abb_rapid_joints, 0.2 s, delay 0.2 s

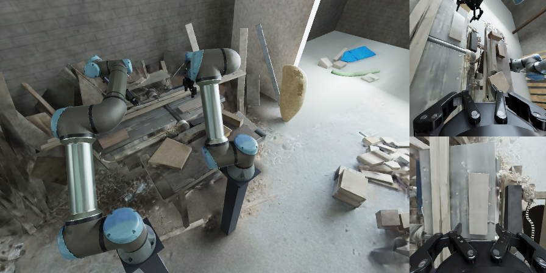R joints 66 -56 86 -129 -87 -111, 712 -463 132, 15 -1 -99, -99 3 -15, 87. L joints 64 -35 32 -68 -123 -116, 677 -40 255, -49 -38 -79, -85 0 53, 56. Camera -386 248 972, 56 -44 -71, -62 -79 0
T_ROB_R: MoveAbsJ [65.9,-55.7,85.9,-128.9,-86.9,-111.4], vmax, fine, tool0;
T_ROB_R: g_MoveTo 87.3;
T_ROB_L: MoveAbsJ [63.8,-35.3,31.8,-67.7,-123.4,-116.0], vmax, fine, tool0;
T_ROB_L: g_MoveTo 55.7;

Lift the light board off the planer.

T_ROB_R: MoveAbsJ [66.1,-51.9,87.0,-134.2,-86.4,-112.5], vmax, fine, tool0;
T_ROB_R: g_MoveTo 87.6;
T_ROB_L: MoveAbsJ [63.7,-35.0,31.5,-67.7,-123.5,-116.0], vmax, fine, tool0;
T_ROB_L: g_MoveTo 56.0;
